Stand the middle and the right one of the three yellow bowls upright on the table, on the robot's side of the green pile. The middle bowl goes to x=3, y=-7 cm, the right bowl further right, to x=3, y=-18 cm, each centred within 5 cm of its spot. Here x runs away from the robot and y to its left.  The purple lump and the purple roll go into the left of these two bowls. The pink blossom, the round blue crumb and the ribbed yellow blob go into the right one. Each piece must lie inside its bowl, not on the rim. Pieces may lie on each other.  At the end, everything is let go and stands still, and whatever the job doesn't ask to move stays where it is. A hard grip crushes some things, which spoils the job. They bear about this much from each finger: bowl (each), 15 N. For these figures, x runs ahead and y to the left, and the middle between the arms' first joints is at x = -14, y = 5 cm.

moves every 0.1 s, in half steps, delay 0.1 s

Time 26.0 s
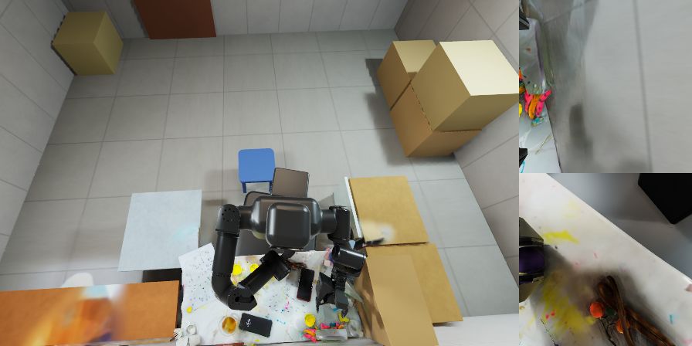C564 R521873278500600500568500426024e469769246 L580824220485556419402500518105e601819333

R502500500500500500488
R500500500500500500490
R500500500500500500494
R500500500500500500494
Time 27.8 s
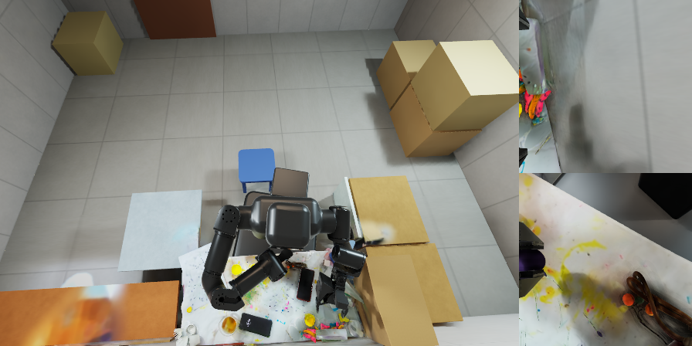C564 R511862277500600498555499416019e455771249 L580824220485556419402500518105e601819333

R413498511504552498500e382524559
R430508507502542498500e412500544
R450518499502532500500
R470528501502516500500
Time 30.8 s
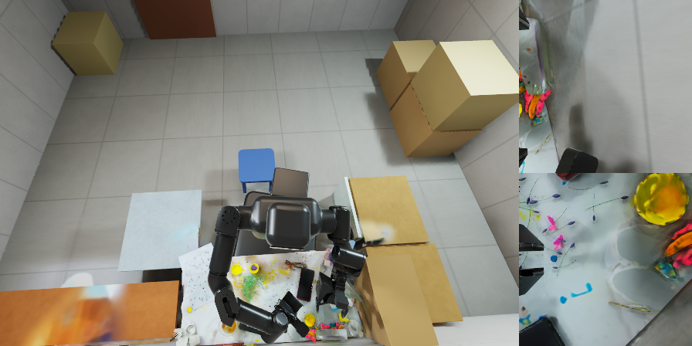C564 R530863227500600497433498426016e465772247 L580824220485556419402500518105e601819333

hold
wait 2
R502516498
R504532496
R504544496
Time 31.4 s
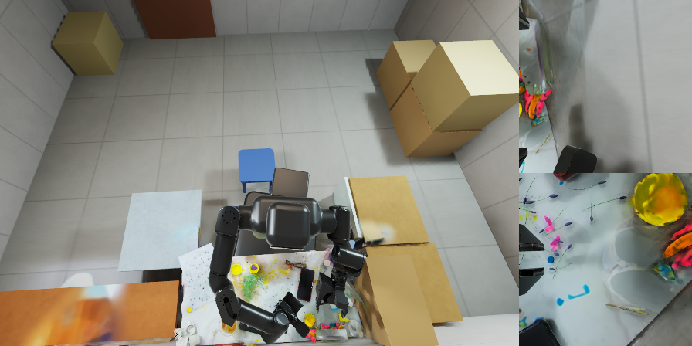C564 R531865226500600497433498426016e466773247 L580824220485556419402500518105e601819333

R506548495
R502536498
R500522500e505522510
R498514500e499520508
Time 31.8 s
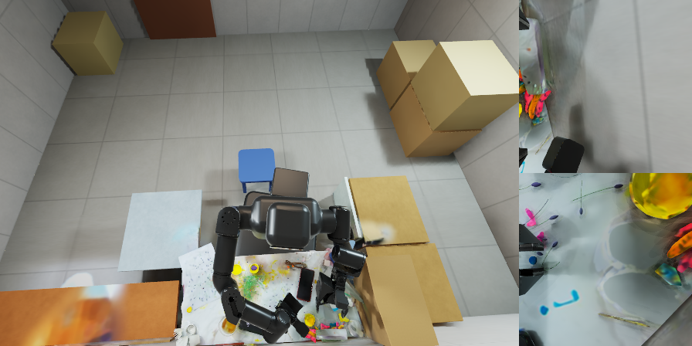C564 R532872225500600498433498426016e470776248 L580824220485556419402500518105e601819333

R502510502
R500508502500502498495
R500508502500502500495
R498508504500500500495
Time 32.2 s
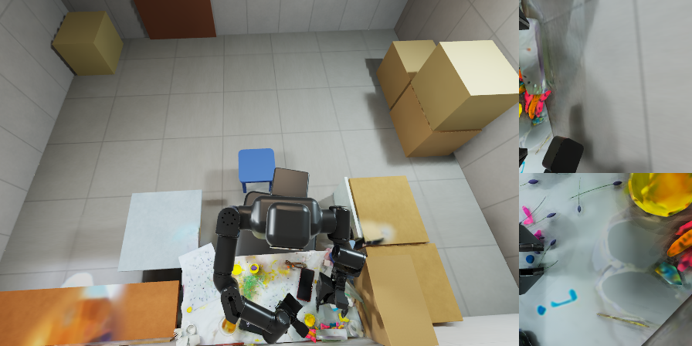C564 R532873225500600498433498426014e470778249 L580824220485556419402500518105e601819333

R498508504500500500495
R498508504500500500495
R496508504500500500495
R496508504500500502495
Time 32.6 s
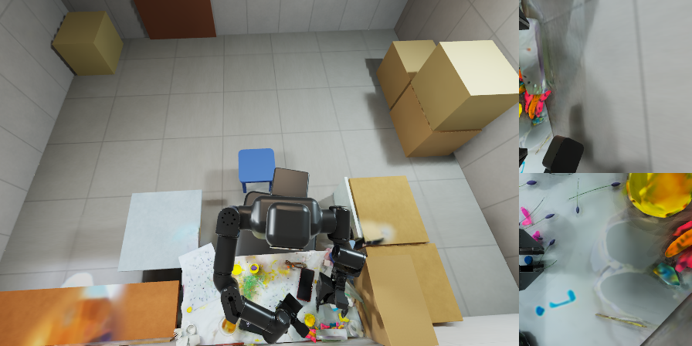C564 R533873225501600497433499426007e470778249 L580824220485556419402500518105e601819333

R494508503500500502495
R492508501
R492508501
R492508501
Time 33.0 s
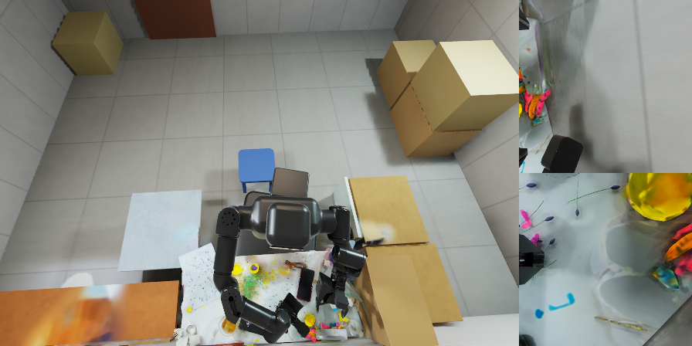C564 R533873225501600497433499426000e470778249 L580824220485556419402500518105e601819333

R492508501
R492488501500502502507
R492468503
R496450500
R501440494
R499462494
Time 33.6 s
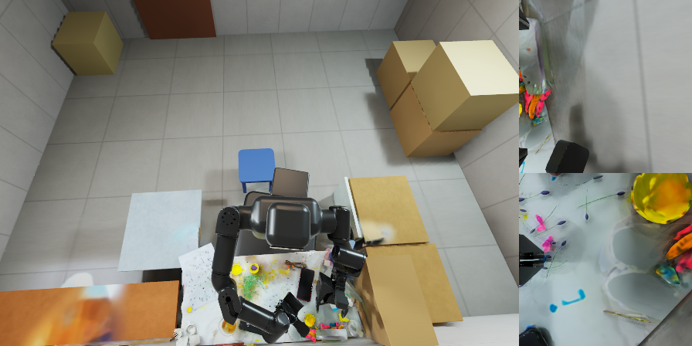C564 R532867227500600498432499427000e468776249 L580824220485556419402500518105e601819333

R499484494
hold
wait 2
R498498500500510500515
R498498504500522500515
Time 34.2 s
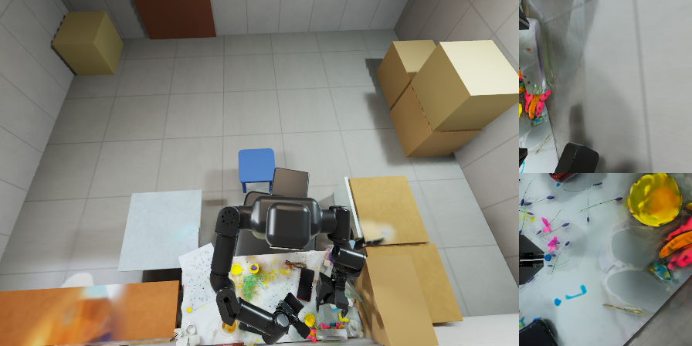C564 R532863226500600498431498427001e466775248 L580824220485556419402500518105e601819333

R499502508500534498512
R499502514502542498500
R500502516502536498500
R501502514502528498500
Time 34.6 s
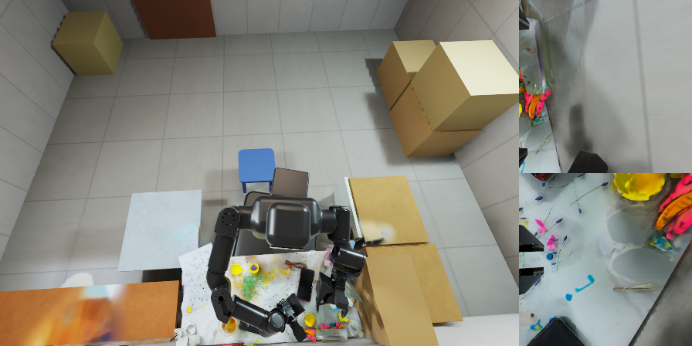C564 R531863226500600497416498446015e461778250 L580824220485556419402500518105e601819333

R501502510502514498500
R501502506
hold
hold
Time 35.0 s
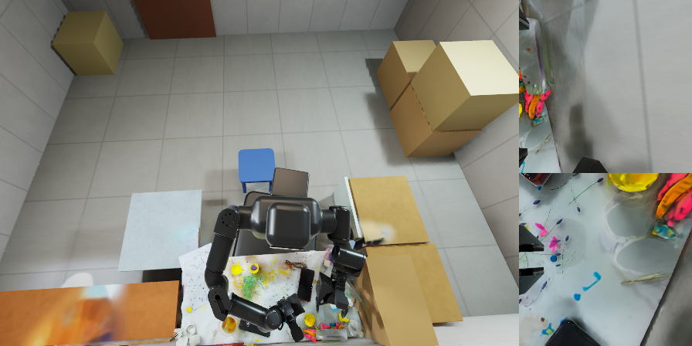C564 R531863228500600497411499454015e459780251 L580824220485556419402500518105e601819333

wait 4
R502518496
R503534494
R501546494
R502548496
R500536498
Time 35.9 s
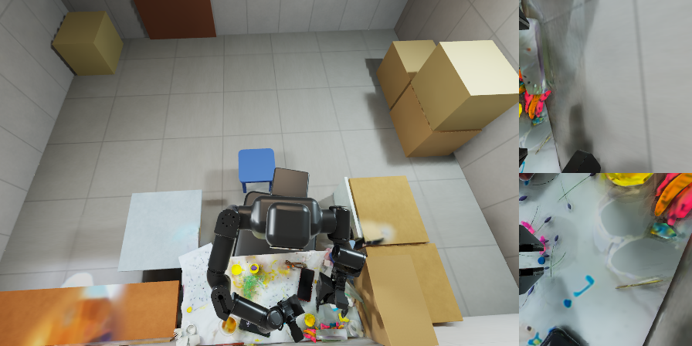C564 R532869226501600497411500454015e461782252 L580824220485556419402500518105e601819333

R498522500
R498514500
R498512502
R498508502
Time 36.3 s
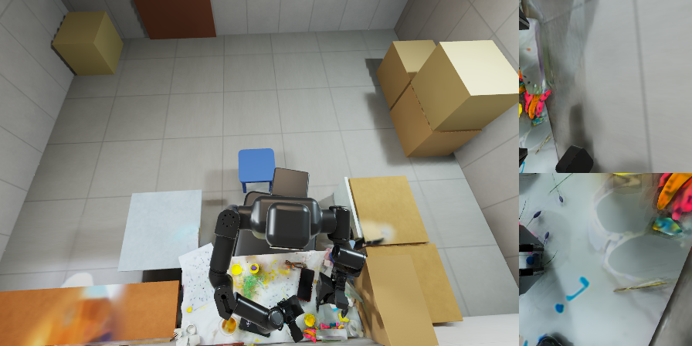C564 R533873226501600497411500454015e463783252 L580824220485556419402500518105e601819333

R498508502
R496508502
R496508502
R496508502
R496506502
R496506502
R496508502
R496508502
R496506502
R496506502
R496508502
R496508502
R496506502
R496504502
R496504502500500502495
R496506502500500502495
R496506502500500502495
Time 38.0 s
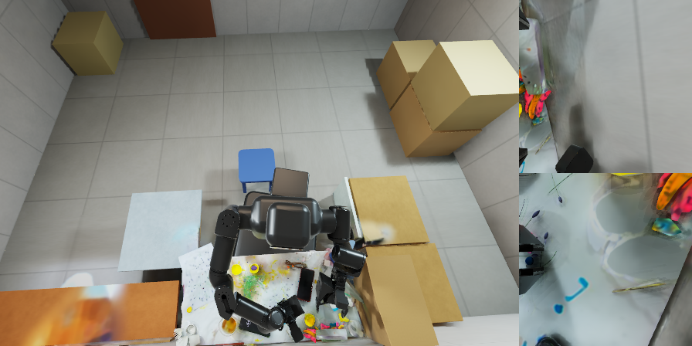C564 R533873226501600497411499454014e463783252 L580824220485556419402500518105e601819333

R498506504500500502495
R498506504500500502495
R498506504502500500495
R496506504502500500495
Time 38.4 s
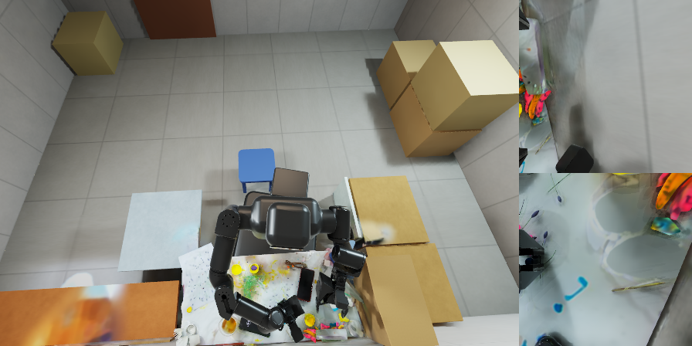C564 R533873226500600497411499454007e464783252 L580824220485556419402500518105e601819333

R496506504500500502495
R494506503
R494506503
R494506503
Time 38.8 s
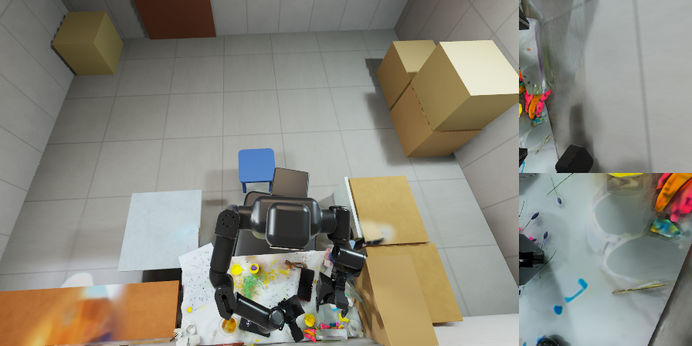C564 R533873226501600497411499454001e464783252 L580824220485556419402500518105e601819333

R494506503
R494484503502500502507
R494464503
R500448498
R503440494
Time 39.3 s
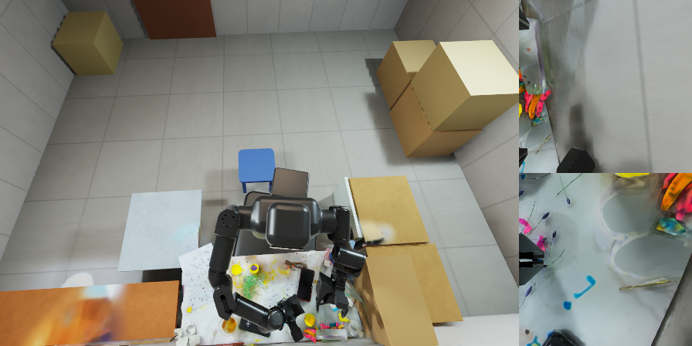C564 R532870227499600499411499454001e462782252 L580824220485556419402500518105e601819333

R503460494
R501482494
R500496496
R502496498
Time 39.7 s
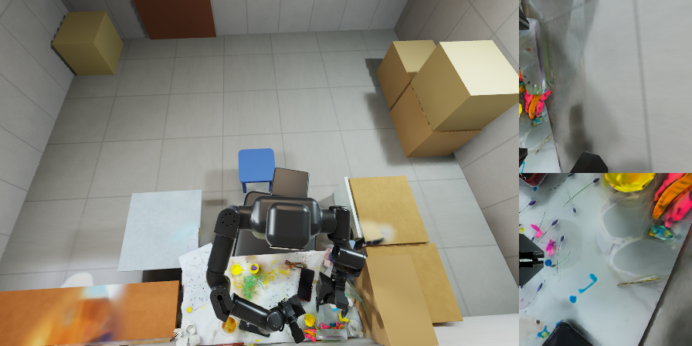C564 R532864227500600498411499454001e460780251 L580824220485556419402500518105e601819333

R502496498
R502496498
R502496498
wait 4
R508510499500492500500
R518520500500484500500
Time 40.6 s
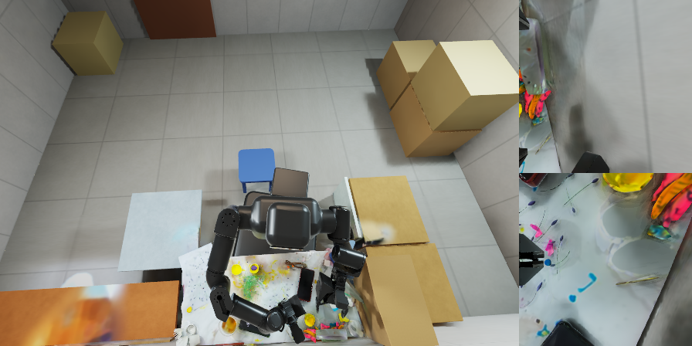C564 R533863226500600498412499453001e461780251 L580824220485556419402500518105e601819333

R520530500498480500500
R518534500498480502500
R508532501500488502500
R504528500
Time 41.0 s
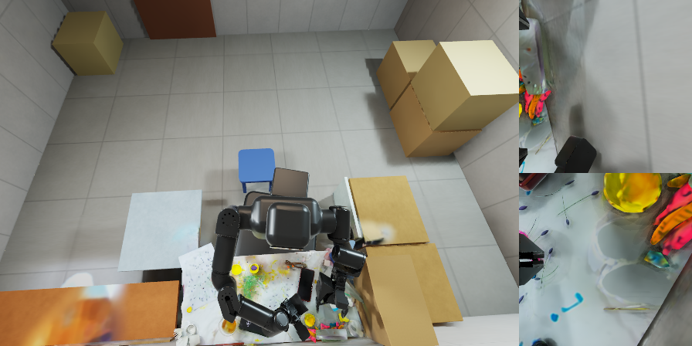C564 R537869227501600497418499443000e468780250 L580824220485556419402500518105e601819333

R496518498500500502514
R496510504502500502511
R498506504502500500508
R498506504
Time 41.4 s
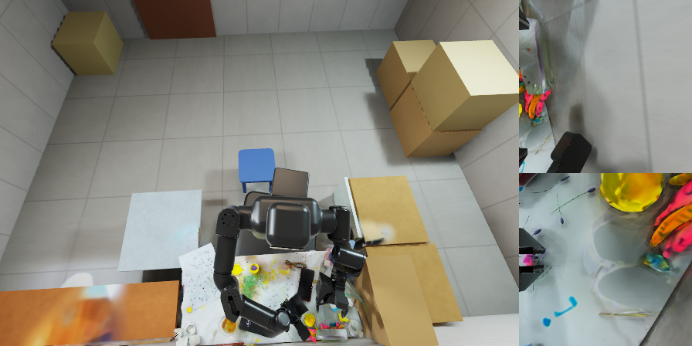C564 R537871226500600497419499442010e470781250 L580824220485556419402500518105e601819333

R498504502
R498504502
R494492503
R492482503500498502500
R484482504500480502500
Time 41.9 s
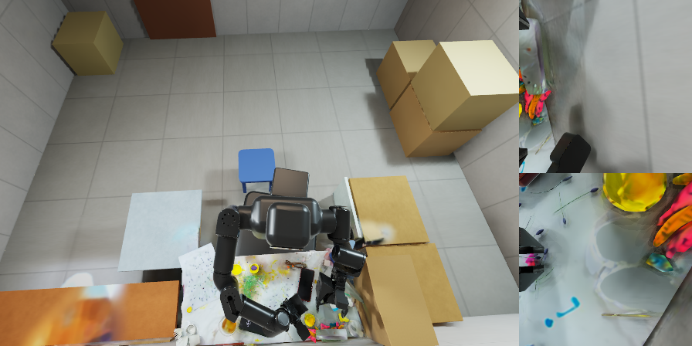C564 R536871227500600498419499442010e469780250 L580824220485556419402500518105e601819333

R478488502500462502500e501486494
R468494501500454504500e501486494
R470496505502456502500
R478496502500464502500
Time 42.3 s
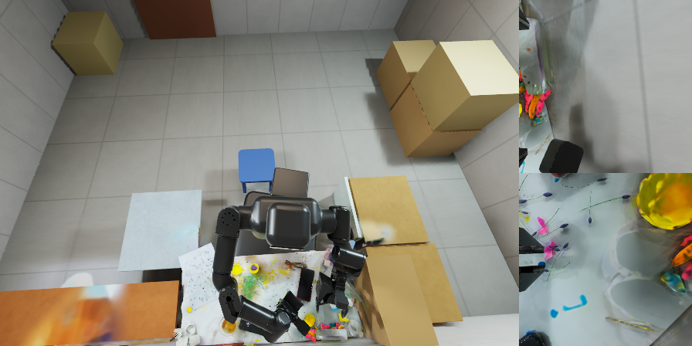C564 R531869228499600499436499423010e469778249 L580824220485556419402500518105e601819333

R480496502500474502500
R490496499500486502500
R496498498
hold
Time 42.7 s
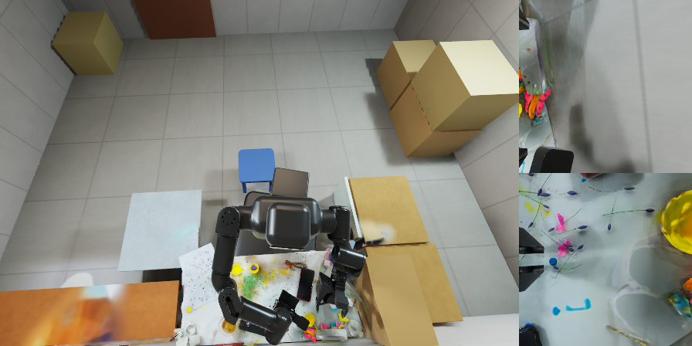C564 R528869229498600500449499414010e468776248 L580824220485556419402500518105e601819333

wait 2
R500506496
R498512496
R498518498
R500520502
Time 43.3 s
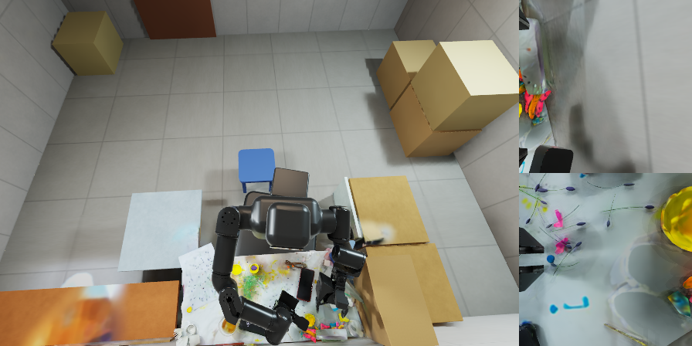C564 R528870228498600499449498414010e469776248 L580824220485556419402500518105e601819333

R500516502
R500512502
R502508502
R502506502
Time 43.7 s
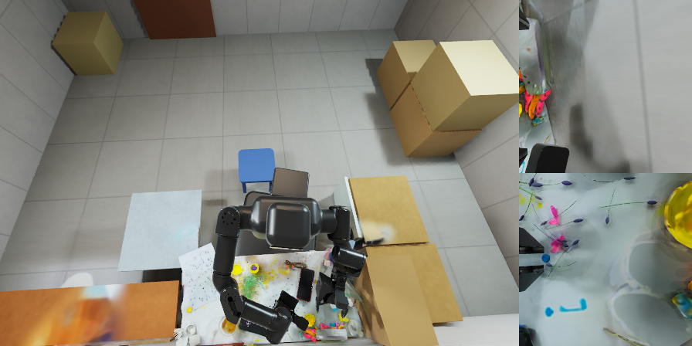C564 R528873228498600499449498414011e470777249 L580824220485556419402500518105e601819333

R504504500
R506502497
R508502497
R508502495
